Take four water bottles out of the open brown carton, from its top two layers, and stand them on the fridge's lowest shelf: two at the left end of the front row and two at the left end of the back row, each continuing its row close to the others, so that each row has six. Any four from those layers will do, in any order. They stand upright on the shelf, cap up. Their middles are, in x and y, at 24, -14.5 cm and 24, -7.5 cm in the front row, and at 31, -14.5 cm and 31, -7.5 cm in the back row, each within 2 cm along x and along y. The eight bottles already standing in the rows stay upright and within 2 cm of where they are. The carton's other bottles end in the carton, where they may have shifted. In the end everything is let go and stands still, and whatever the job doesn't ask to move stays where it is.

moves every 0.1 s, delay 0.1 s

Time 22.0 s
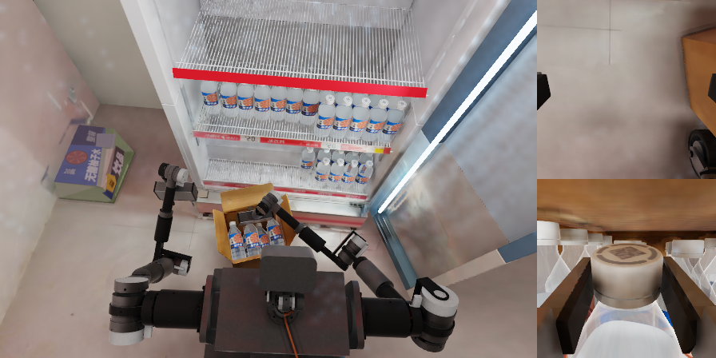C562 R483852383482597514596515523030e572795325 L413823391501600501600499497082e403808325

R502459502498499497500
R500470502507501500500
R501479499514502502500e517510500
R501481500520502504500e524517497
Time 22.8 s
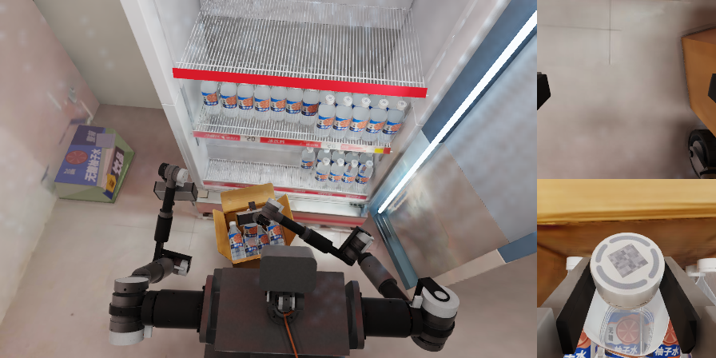C562 R485829384481585548597508524030e580797328 L413823391501600501600499497082e403808325

R505450505511501501500
R507442505508501501500e493490508
R508438508508500501500e491487509
R508439508507500501500
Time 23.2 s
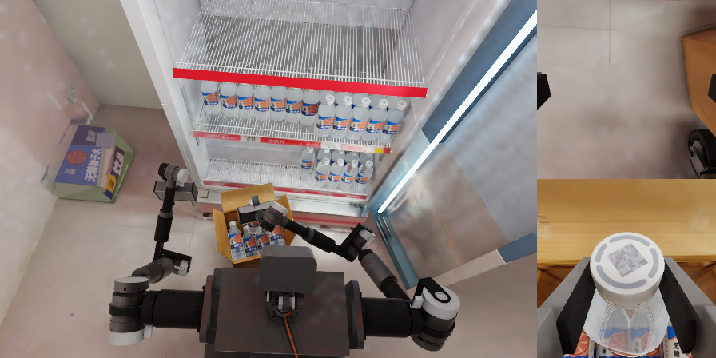C562 R489807386481577561597505523030e580793331 L413823391501600501600499497082e403808325

R509439512508500501500
R510440514509500501500
R512445515509500501500e494484511
R511449515509500501500e494488506
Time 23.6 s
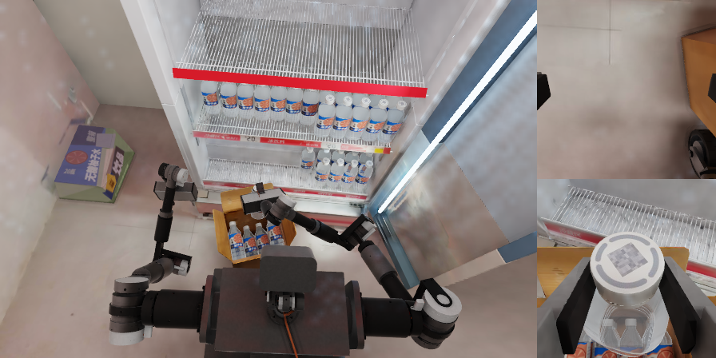C562 R494782391481569570597502524030e578785339 L413823391501600501600499497082e403808325

R508463511507501501500
R506474508506500500500
R503488504
R501496502e497503496
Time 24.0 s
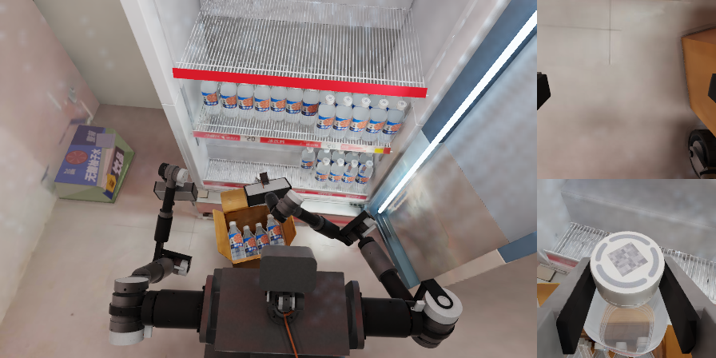C562 R496768394481562576597500524030e577781341 L413823391501600501600499497082e403808325

Re496504495
hold
hold
hold
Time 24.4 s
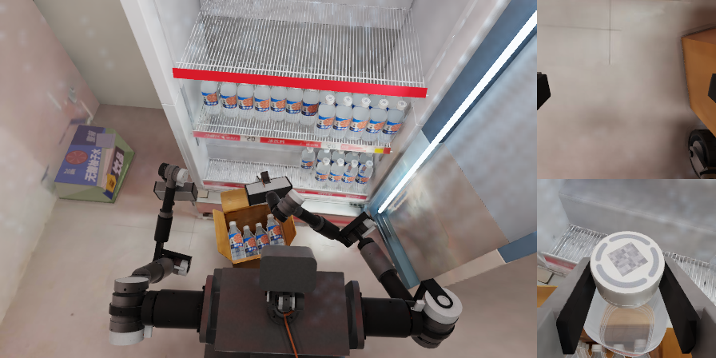C562 R497768395482562577597499524030e576782340 L413823391501600501600499497082e403808325

R508499506501503501490
R516497514502507501490
R527497523503511500490
R536497531504514501490e509507498
R542501536505515500490e511511496
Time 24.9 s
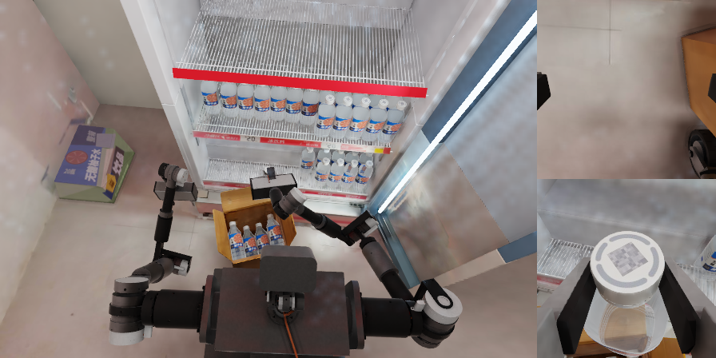C562 R506766402491558581599500511030e579782341 L413823391501600501600499497082e403808325

R543507536504515500490
R539517536502513500490
R536526535501512500490
R525538531500508500490e512519488
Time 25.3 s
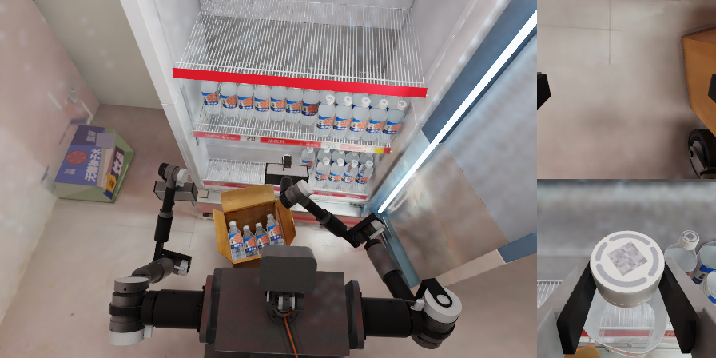C562 R524771417508554584599500490030e585786340 L413823391501600501600499497082e403808325

R514547528498504500490e508521484
R508549530496502500490
R503546535496501499490
R503535542497501500490
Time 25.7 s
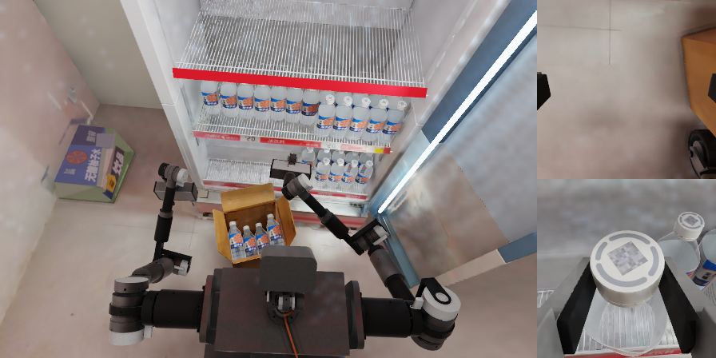C562 R529790431513556582599500484030e589792336 L413823391501600501600499497082e403808325

R504527547497500500490
R507519542
R509515534e495494503
R506511520e495499499
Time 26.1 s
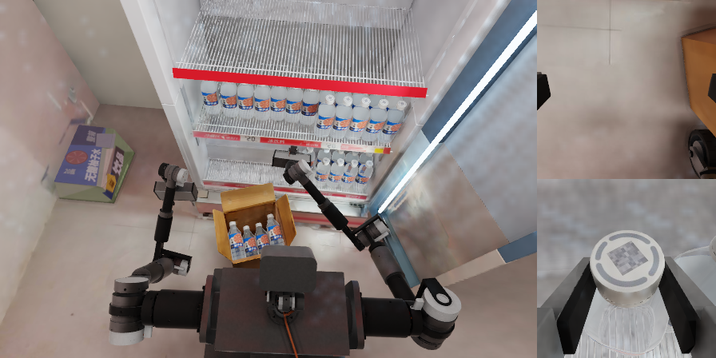C562 R533802450513559580599500484030e589789339 L413823391501600501600499497082e403808325

R503509509
R502509505
R502508503
R501504501
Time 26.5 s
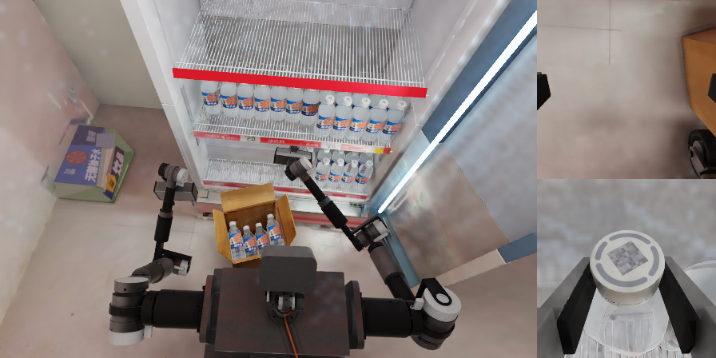C562 R534806454513559580599500484030e589789339 L413823391501600501600499497082e403808325

hold
hold
hold
R500500500500500500517
R500500500500500500517
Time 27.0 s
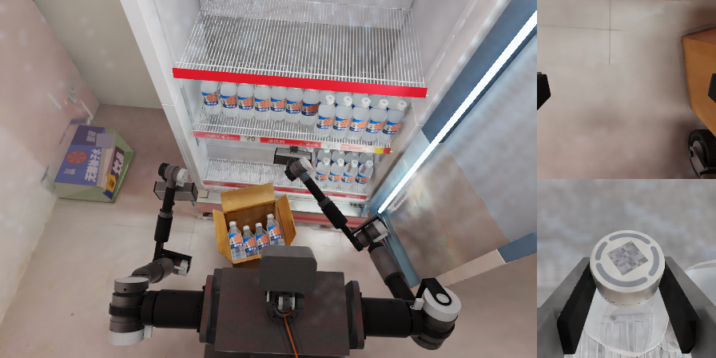C562 R534806454513559580599500484035e589789339 L413823391501600501600499497082e403808325

R500500500500500500506
hold
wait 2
R496495490499500501500
R493490480
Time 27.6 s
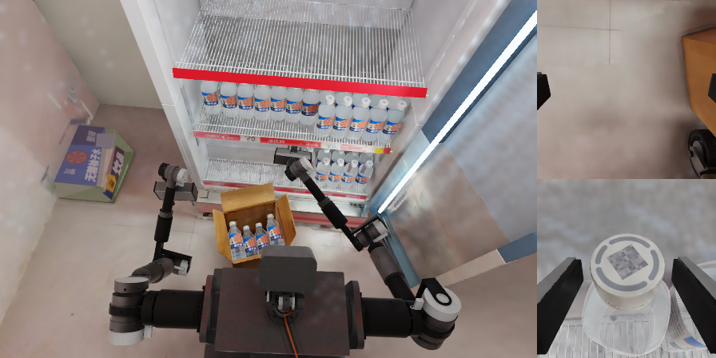C562 R534805454513559580599500484046e588789338 L413823391501600501600499497082e403808325

R482487468497496502500
R473487458494494504500
R465490453492493506500
R460493450490491507500
